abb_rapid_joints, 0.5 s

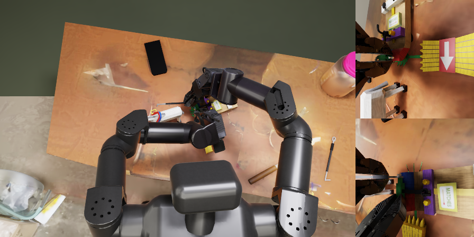R joints -88 -17 117 -63 136 -9 -49, 510 -2 83, -11 44 -89, -96 -29 -2, 8. L joints -66 6 -103 -85 -60 22 -85, 469 -56 71, 54 19 -82, -33 95 0, 13. Camera 13 58 1315, 32 -1 -95, -1 -100 1
T_ROB_R: MoveAbsJ [-88.1,-17.0,116.9,-63.0,135.8,-8.7,-48.7], vmax, fine, tool0;
T_ROB_R: g_MoveTo 8.1;
T_ROB_L: MoveAbsJ [-65.7,6.1,-102.5,-84.9,-60.4,21.8,-84.8], vmax, fine, tool0;
T_ROB_L: g_MoveTo 13.3;

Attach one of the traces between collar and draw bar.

T_ROB_R: MoveAbsJ [-90.2,-14.4,118.3,-65.9,136.3,-16.1,-46.7], vmax, fine, tool0;
T_ROB_R: g_MoveTo 2.6;
T_ROB_L: MoveAbsJ [-65.7,6.1,-102.5,-84.9,-60.4,21.8,-84.7], vmax, fine, tool0;
T_ROB_L: g_MoveTo 0.0;
